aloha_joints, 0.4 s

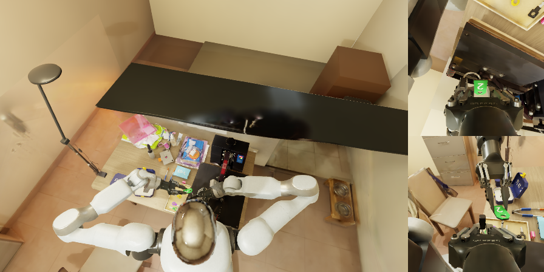R joints 34 36 -95 131 78 -17 -13, 258 39 251, -3 78 -62, 98 -9 -16, 14. L joints 6 -9 50 -121 119 -20 -46, 304 69 266, -6 -83 -56, 97 7 -21, 29. Camera -101 -20 1455, 56 -2 -83, -2 -100 1
[0.112, -0.155, 0.881, -2.110, 2.074, -0.340, -0.804, 0.29, 0.602, 0.624, -1.658, 2.288, 1.359, -0.295, -0.223, 0.13]

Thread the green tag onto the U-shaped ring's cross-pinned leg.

[0.133, -0.164, 0.897, -2.096, 2.078, -0.319, -0.794, 0.18, 0.602, 0.624, -1.658, 2.288, 1.359, -0.295, -0.223, 0.00]
